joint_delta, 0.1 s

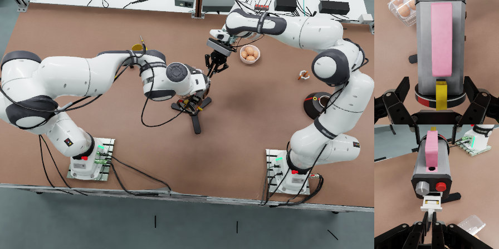R joints -3 32 43 -100 19 106 -119, 385 -76 214, -60 36 -71, 51 86 0, 11. L joints -43 -6 -25 -133 10 138 -46, 225 25 251, 23 -12 -97, -51 -86 -2, 88. Camera -302 10 1276, 36 1 -93, 6 -100 1

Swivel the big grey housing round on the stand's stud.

R501500499500500500500489 L504530497506522528481501
